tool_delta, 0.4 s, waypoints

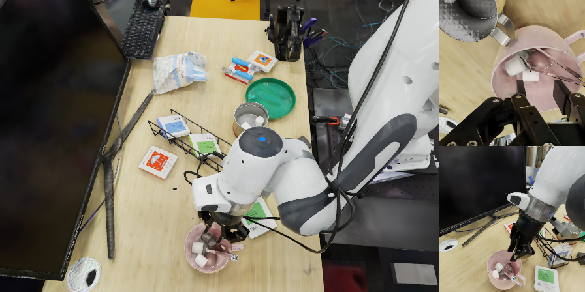R -10 724 130, -23 94 -26, 79 3 -61, 36. Camera 854, 0 89 46, 100 0 0

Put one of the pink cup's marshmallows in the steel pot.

R479510525500497502499
